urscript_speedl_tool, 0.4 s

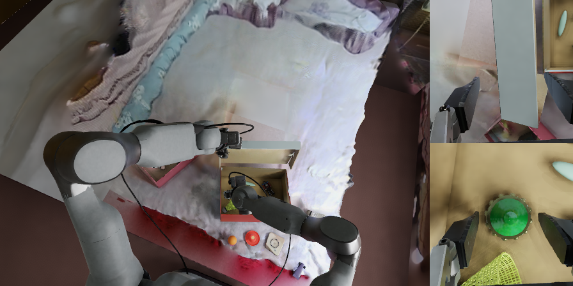R 92 1265 355, -4 95 31, 99 0 14, 62. L 50 944 463, 25 89 37, -2 39 -92, 65. Camera 1289, 0 90 44, 100 0 0

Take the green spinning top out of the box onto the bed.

speedl(in_tool([-0.001, 0.001, 0.004, 0.00, 0.00, 0.00]), a=5) # right
rq_move(175) # right
speedl(in_tool([0.000, 0.000, 0.000, 0.00, 0.00, 0.00]), a=5) # left
rq_move(93) # left
